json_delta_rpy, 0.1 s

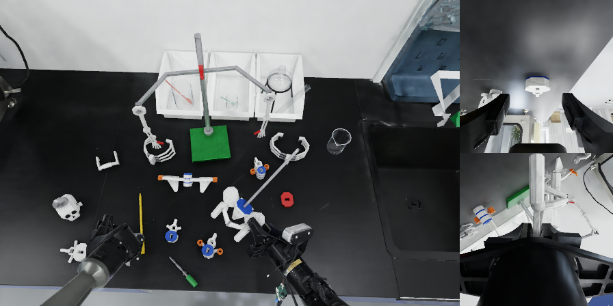R 365 -72 115, 78 58 -24, -37 73 57, 8. L 295 343 55, 4 63 -78, -100 6 0, 66. Camera 170 -13 839, 47 2 -88, 4 -100 0

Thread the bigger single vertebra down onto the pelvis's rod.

{"right": {"position": {"x": -0.4, "y": -2.7, "z": -2.0}, "rotation": {"roll": 1.0, "pitch": 1.0, "yaw": -0.8}, "grip": 0.00}}
